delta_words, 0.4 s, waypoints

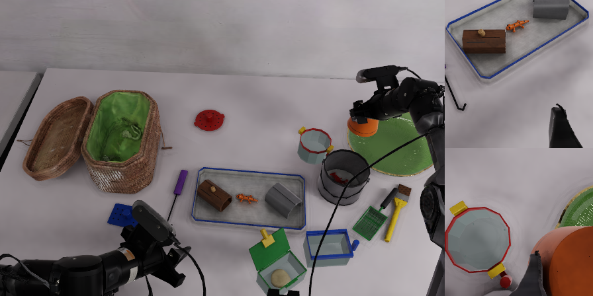R 356 778 724, -12 84 53, 97 0 23, 62. L -85 750 359, 53 64 56, 73 -1 -69, 35. Camera 957, 0 78 62, 100 0 0

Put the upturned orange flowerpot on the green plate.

R right 106 down 17 away 50 cw 14 close 41 L close 1
